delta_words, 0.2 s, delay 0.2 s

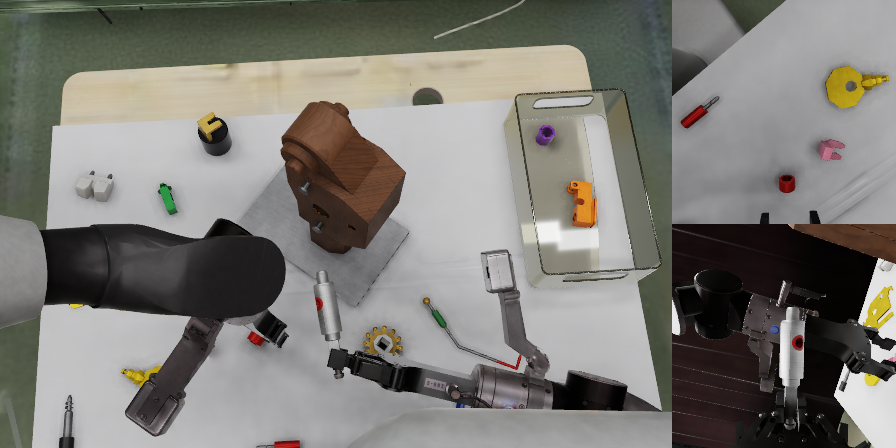R 6 745 109, -97 -2 23, 4 96 27, 11. L -101 883 172, 0 100 0, -84 0 54, 40. Camera 964, 0 95 32, 100 0 0

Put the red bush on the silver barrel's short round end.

R right 0 close 11 L right 1 down 6 near 1 tipaway 0 close 1
